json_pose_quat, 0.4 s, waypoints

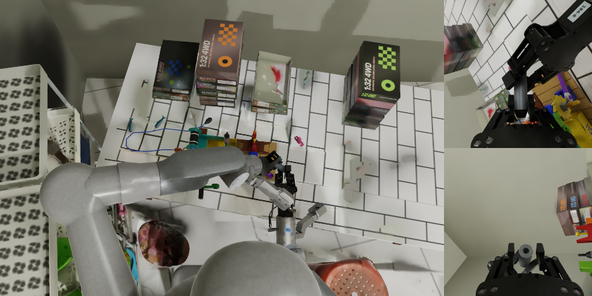R 420 -140 213, 94 5 34, 29 40 -87, 30. L 433 -112 230, 33 -56 -76, -51 57 -64, 18. Camera 68 54 1236, 38 -1 -93, 2 -100 2
{"right": {"position": [0.420, -0.140, 0.213], "rotation": [0.692, -0.330, 0.470, -0.437], "gripper": 0.030}, "left": {"position": [0.433, -0.112, 0.230], "rotation": [0.064, -0.313, 0.884, -0.340], "gripper": 0.018}}

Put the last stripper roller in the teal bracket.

{"right": {"position": [0.407, -0.141, 0.209], "rotation": [0.692, -0.326, 0.472, -0.437], "gripper": 0.034}, "left": {"position": [0.434, -0.112, 0.231], "rotation": [0.066, -0.314, 0.883, -0.343], "gripper": 0.005}}
